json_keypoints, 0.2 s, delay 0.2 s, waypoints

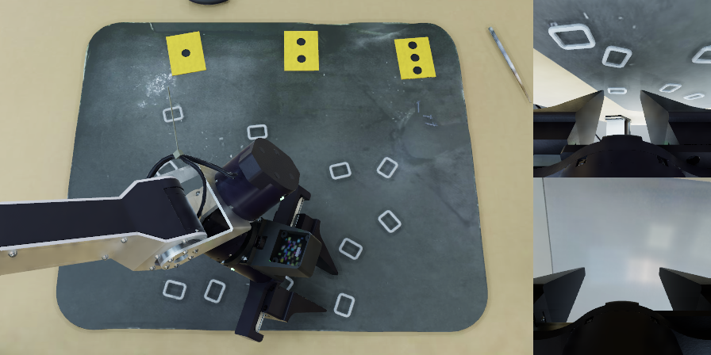R 233 -359 174, 98 -19 2, 19 97 -12, 88. L 112 -63 24, -25 -67 -70, 94 -34 -1, 41. Camera -7 -5 706, 35 0 -94, -1 -100 -1
{"right": {"points": [115.1, -336.1, 171.4, 222.7, -411.2, 180.9, 243.1, -306.2, 167.5]}, "left": {"points": [141.8, 17.6, 108.5, 141.3, -73.0, 24.1, 83.5, -52.3, 24.5]}}

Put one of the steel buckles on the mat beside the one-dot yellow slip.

{"left": {"points": [139.9, 16.4, 109.9, 138.1, -74.6, 25.9, 81.1, -53.3, 26.2]}}
